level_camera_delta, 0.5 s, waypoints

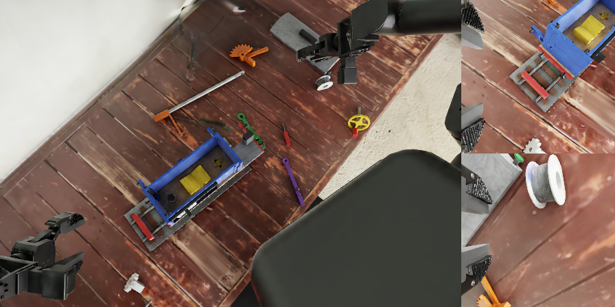R 259 894 585, -35 90 25, -93 -31 -18, 40. L -354 748 -2, 24 92 31, -6 34 -94, 69. Camera 953, 0 96 27, 100 0 0

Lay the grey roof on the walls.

R534481549526462488499 L472498486503469475501
